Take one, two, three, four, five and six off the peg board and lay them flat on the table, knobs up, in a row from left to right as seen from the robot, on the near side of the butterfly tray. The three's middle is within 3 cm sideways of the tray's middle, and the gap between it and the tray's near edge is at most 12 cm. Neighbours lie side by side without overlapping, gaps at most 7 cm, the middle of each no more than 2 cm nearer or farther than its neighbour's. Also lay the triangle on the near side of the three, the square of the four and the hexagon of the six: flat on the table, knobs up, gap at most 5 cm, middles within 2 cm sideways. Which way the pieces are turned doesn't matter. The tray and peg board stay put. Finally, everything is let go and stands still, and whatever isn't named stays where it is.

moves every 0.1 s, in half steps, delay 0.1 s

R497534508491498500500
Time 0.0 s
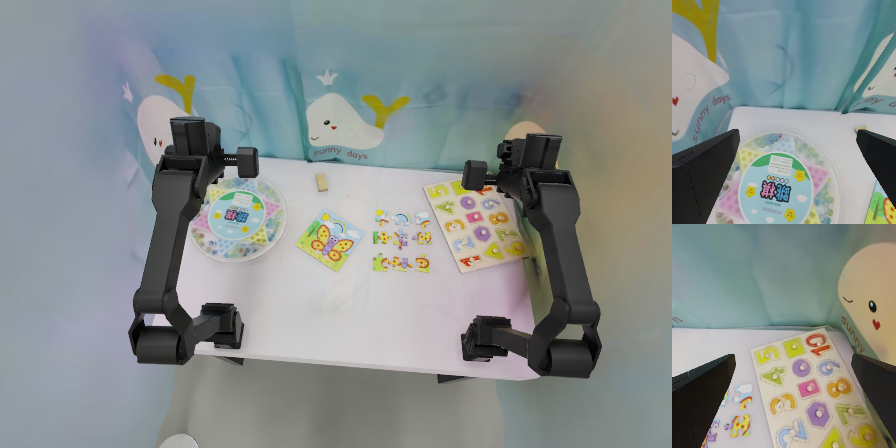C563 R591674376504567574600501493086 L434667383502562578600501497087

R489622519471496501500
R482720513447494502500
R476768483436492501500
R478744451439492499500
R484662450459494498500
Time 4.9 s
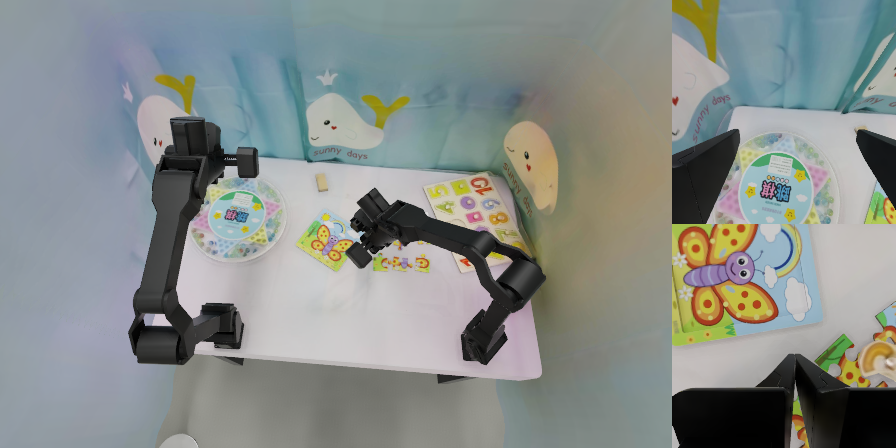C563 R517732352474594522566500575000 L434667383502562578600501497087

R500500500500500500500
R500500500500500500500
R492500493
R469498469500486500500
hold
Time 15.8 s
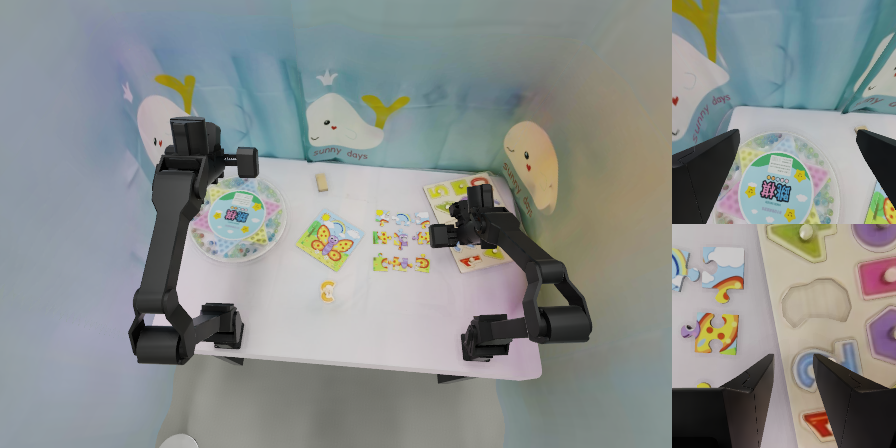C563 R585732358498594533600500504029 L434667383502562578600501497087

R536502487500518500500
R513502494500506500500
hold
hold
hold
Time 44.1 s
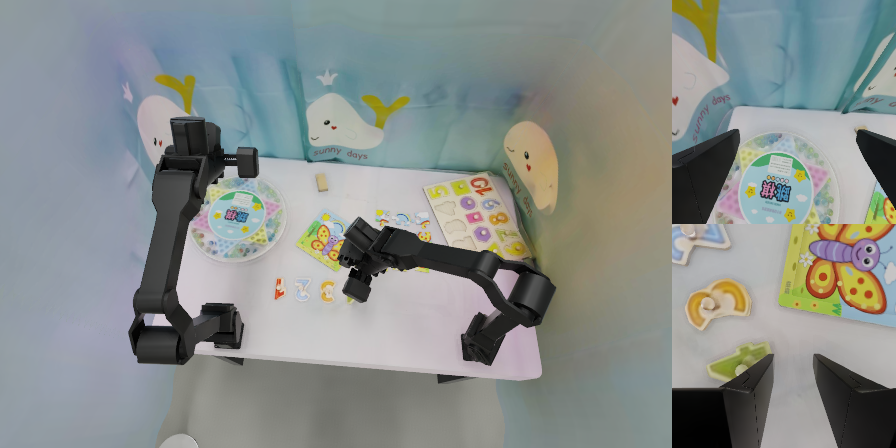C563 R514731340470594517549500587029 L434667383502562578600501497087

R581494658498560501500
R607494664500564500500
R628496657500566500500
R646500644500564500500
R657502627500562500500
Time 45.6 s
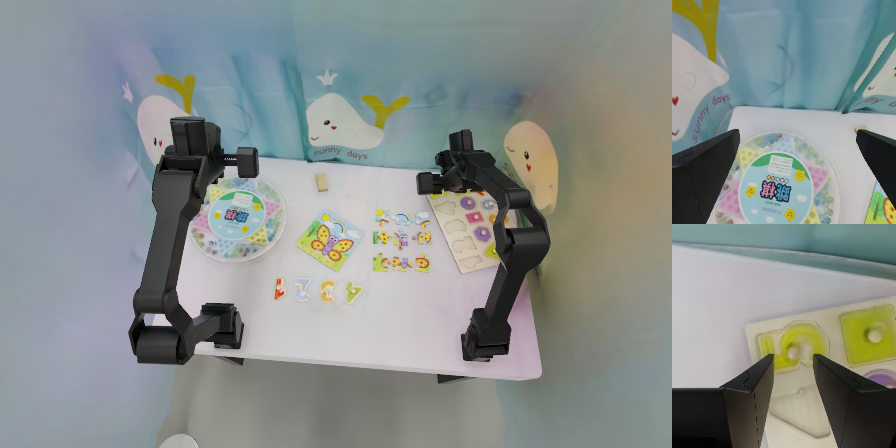C563 R579732400498594534600500506029 L434667383502562578600501497087

hold
R500510504
R499520507
R500520509
R501520506
R500518504
R501514502
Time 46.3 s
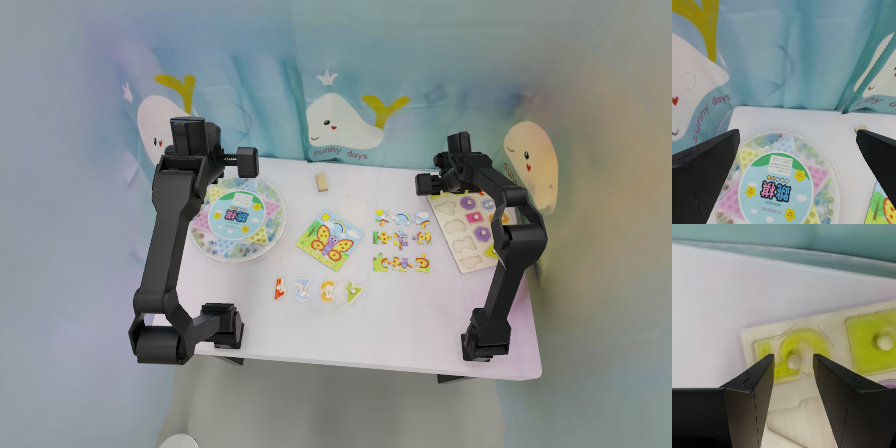C563 R579736401498594535600500506029 L434667383502562578600501497087

R501508502
R500508500
R500506500498500501471
R500502500500502500471
R500500500500502500486
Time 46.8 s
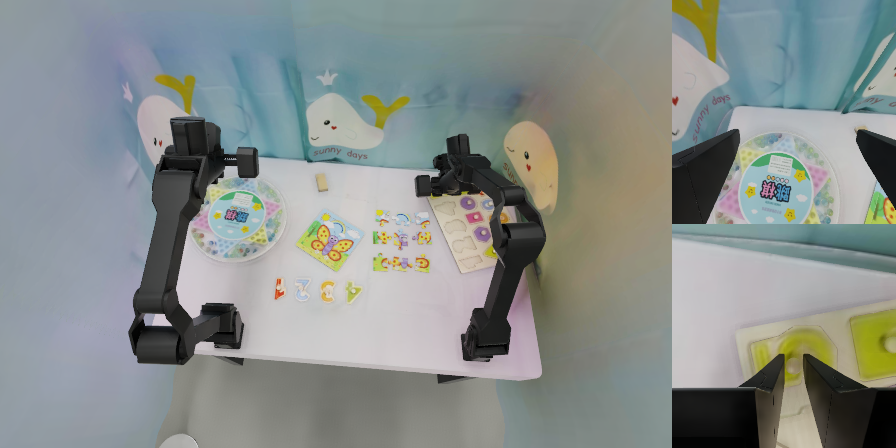C563 R579738401498594534600500506008 L434667383502562578600501497087

R498500501500500500492
R500500500500500500492
R500500500500500500492
R502490499
R500480500
R498472501
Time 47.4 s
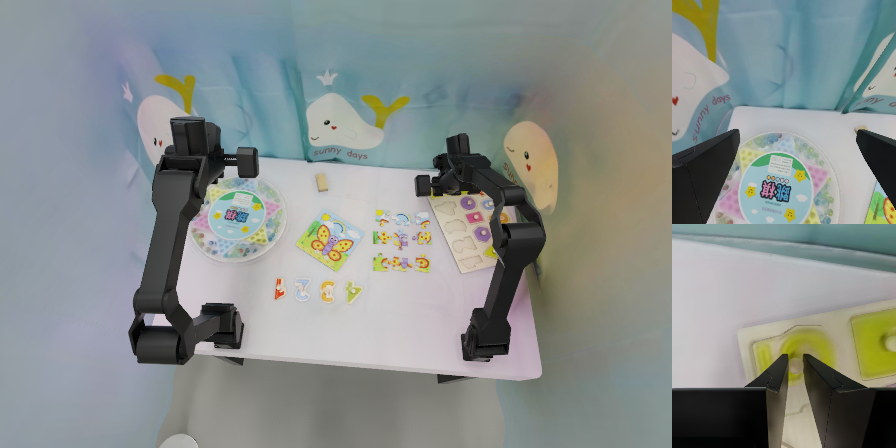C563 R579736401498594534600500506008 L434667383502562578600501497087

R500470500
R500468500
R500480500
R500494500
hold
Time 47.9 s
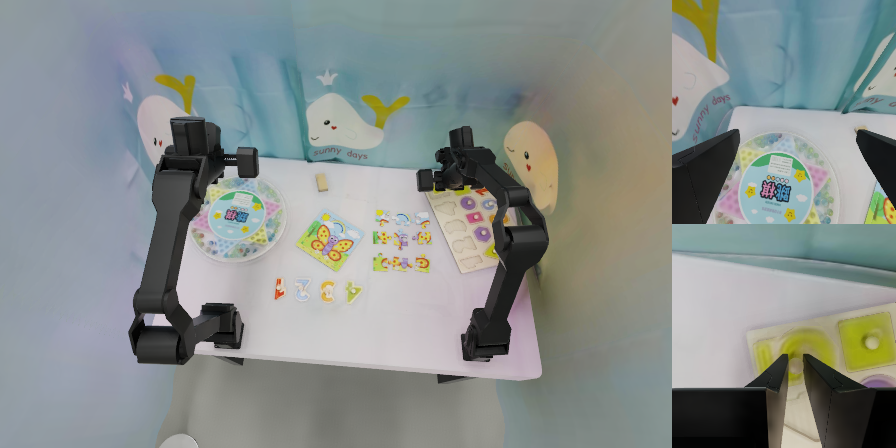C563 R579731401498594534600500506008 L434667383502562578600501497087

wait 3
R486498494500494500492
R447494471500480500492
R400492438498462501492
R362488403499446498492
R343490366499432498492
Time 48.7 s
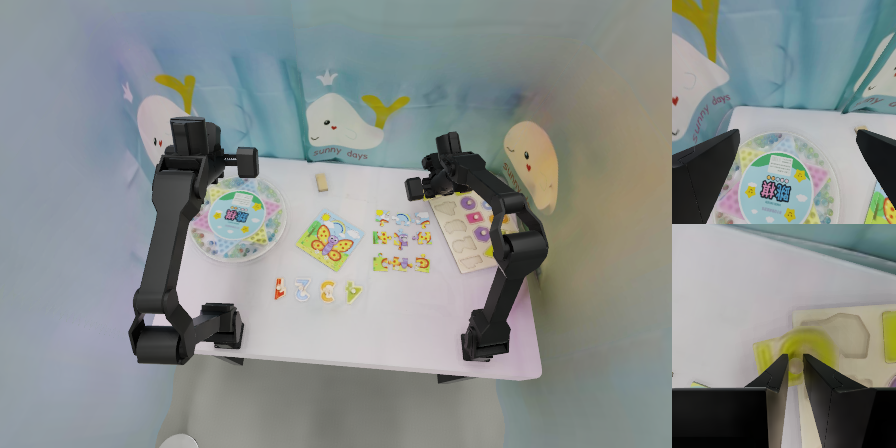C563 R566730393492594533597500523008 L434667383502562578600501497087

R345494334500424500492
R363500311500418500492
R391510300500418500492
R426516302500420500492
R456522318502428499492
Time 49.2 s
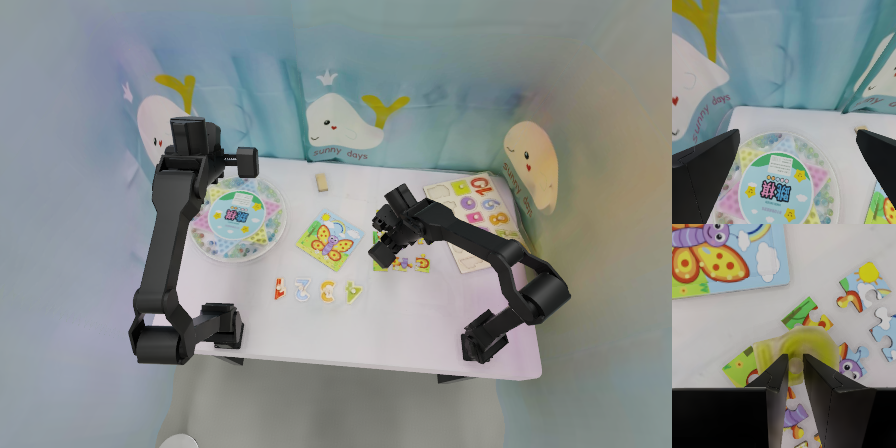C563 R533729349473594520561500579008 L434667383502562578600501497087

R479522347502438499492
R495520386500452500492
R501512435501472502492
R500504473501488502492
R500500496
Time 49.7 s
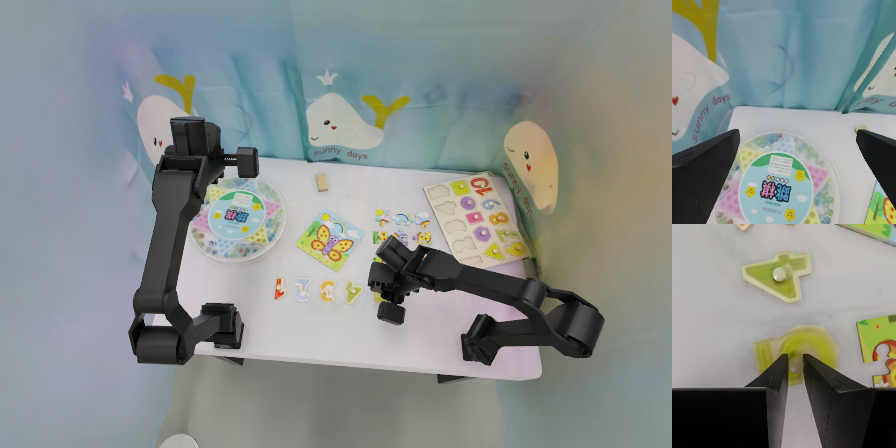C563 R529733319467594508524500597008 L434667383502562578600501497087

hold
hold
hold
hold
R498508501
R499518498
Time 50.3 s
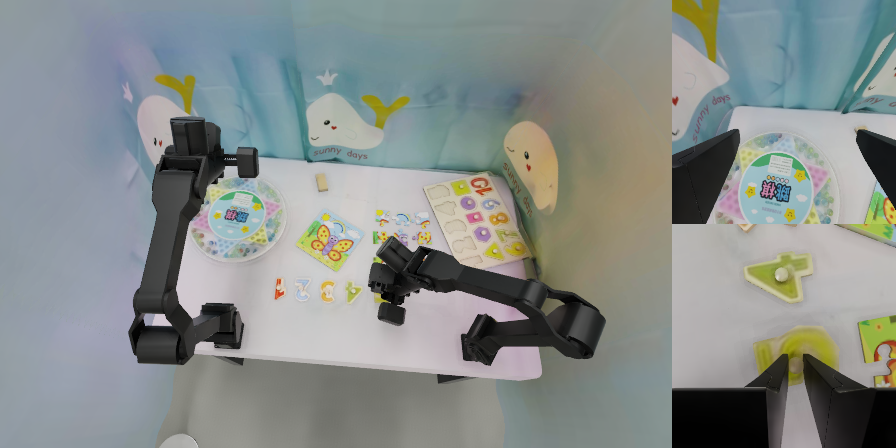C563 R529733320467594508524500597008 L434667383502562578600501497087

R502518499
R500516500
R498518501
R500514500
R503510501
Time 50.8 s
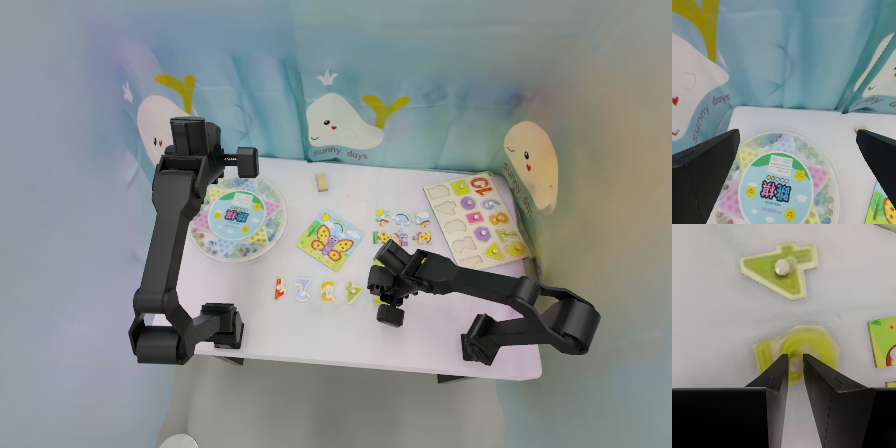C563 R529737319466594508523500597008 L434667383502562578600501497087

R501508502
R500508500500500500520
R500504500500500500520
R502502499500500500518
hold
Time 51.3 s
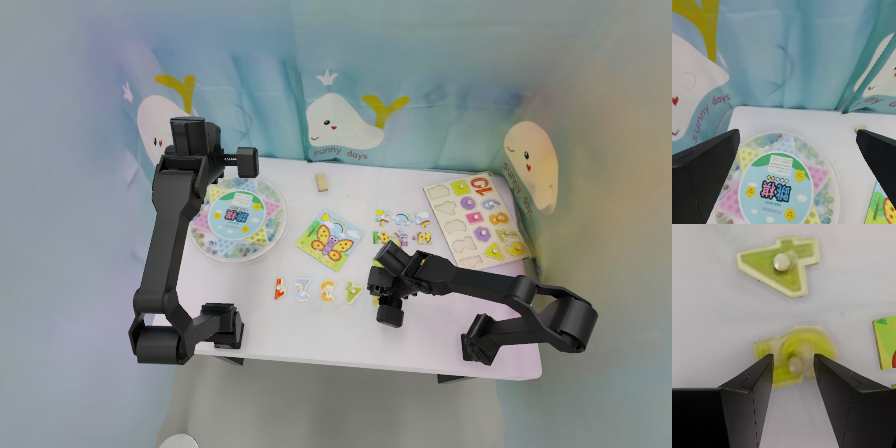C563 R529739319466594508524500597029 L434667383502562578600501497087

R502494499
R500484500
R500476500
R500472500
R500470500
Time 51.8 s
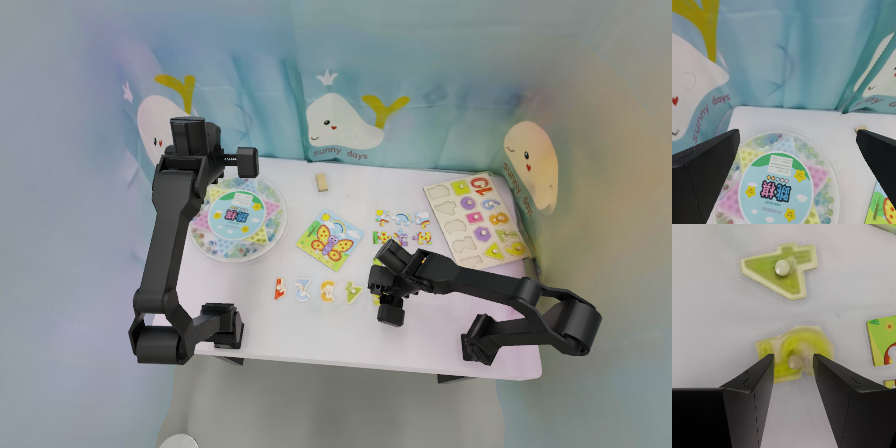C563 R529735319466594508523500597029 L434667383502562578600501497087

R502482499
R501494502
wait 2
R504502503499504498500
R511500517499512498500
R520500535500520500500
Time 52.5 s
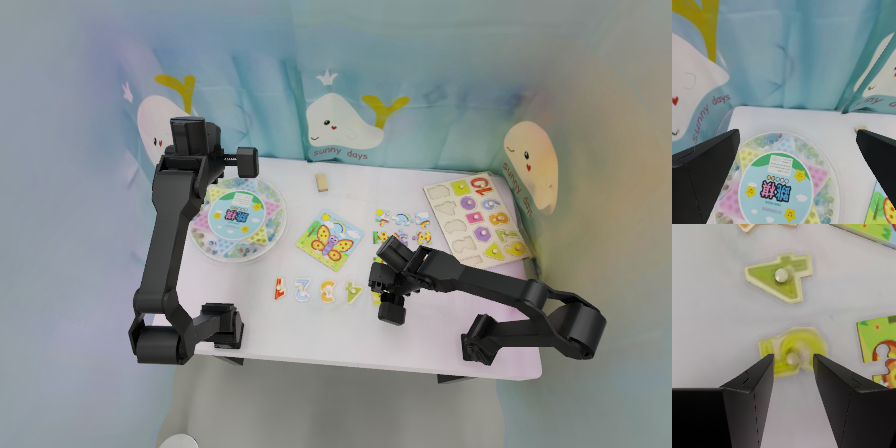C563 R530732320467594508525500597029 L434667383502562578600501497087

R533500553500532500500
R547500563500540500500
R562502570499548498500
R576500576500554500500
R589500576498560501500
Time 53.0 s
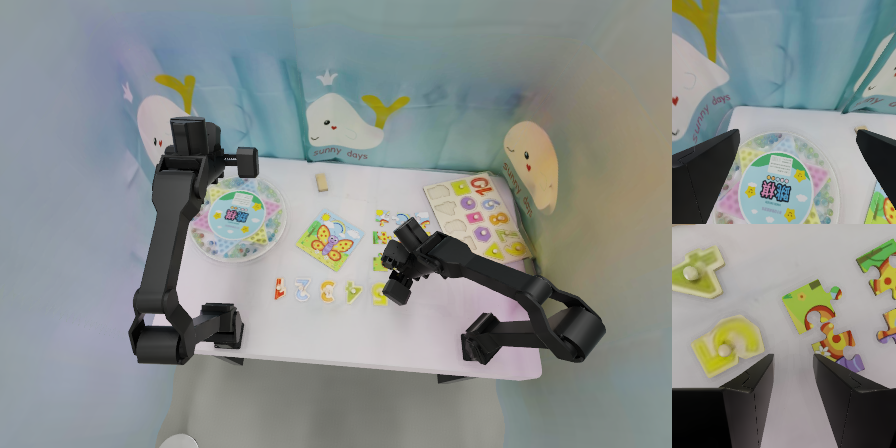C563 R543732336473594520559500581029 L434667383502562578600501497087

R604500573498566501500
R615500568500568500500
R624500556500570500500
R630498545500570500500
R631500530500568500500
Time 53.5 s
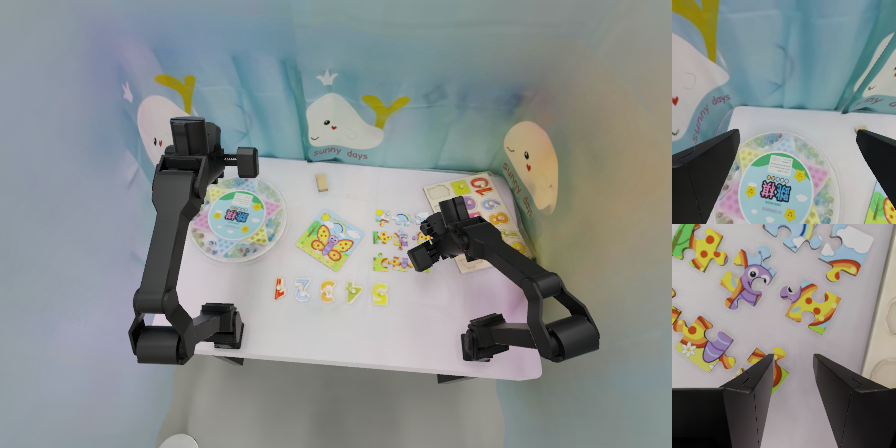C563 R571732352488594531594500535029 L434667383502562578600501497087

R630500518500566500500
R624500507500562500500
R616500495500558500500
R604500488500552500500
R588500483500546500500
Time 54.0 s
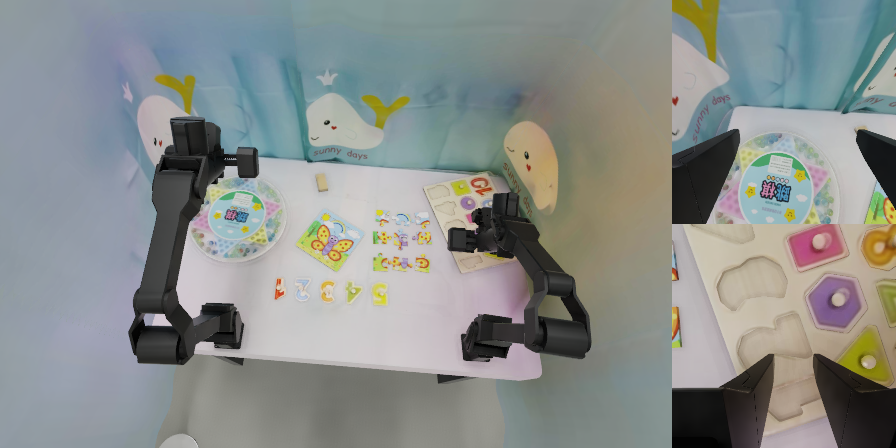C563 R601732353506594533598500483029 L434667383502562578600501497087

R570498483503538501500
R553500485500528500500
R530500489500516500500
R512500496
hold
